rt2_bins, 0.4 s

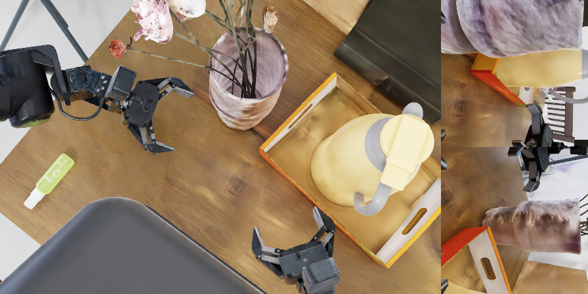R 251 -68 109, 54 76 -34, 81 -58 0, 106. L 283 170 101, 30 -89 -33, -95 -32 1, 106. Camera 162 6 902, 15 11 -98, 59 -81 0

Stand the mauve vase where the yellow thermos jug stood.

0 154 163 119 122 131 120 0 163 159 121 135 131 104 0
